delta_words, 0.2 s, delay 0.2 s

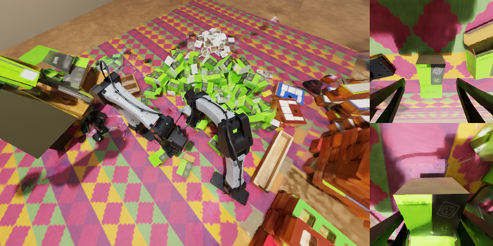R 63 659 326, 0 100 0, 55 0 84, 68. L -100 618 149, -11 99 -10, 67 0 -74, 97. Camera 711, 0 90 44, 100 0 0

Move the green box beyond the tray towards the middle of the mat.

R right 7 down 33 near 7 tipnear 2 tipright 1 close 2 L left 7 down 58 near 6 tipaway 0 open 1
